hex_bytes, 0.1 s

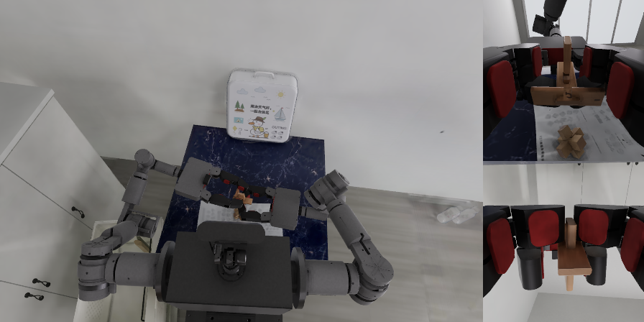R -16 1183 537, -97 7 21, -21 -1 -98, 1. L 12 1120 528, 94 15 -30, -31 6 -95, 68. Camera 1333, 1 84 54, 100 -1 0

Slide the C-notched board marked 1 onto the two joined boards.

800800800800800800FFF80080080080080080036E
